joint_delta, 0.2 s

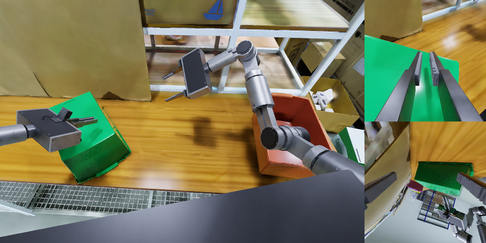R joints 155 -98 -76 -44 36 91 86, 667 -44 196, 22 78 -58, -94 2 -34, 92. L joints -103 -68 116 -134 -30 78 -3, 566 230 184, 59 -55 -60, -69 -73 -1, 12. Torso joints 654. Base. Head -10 52. Camera 143 -10 655, 60 -11 -79, -18 -98 0

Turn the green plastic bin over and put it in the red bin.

L500500500500500500500501 B502510505 E500499
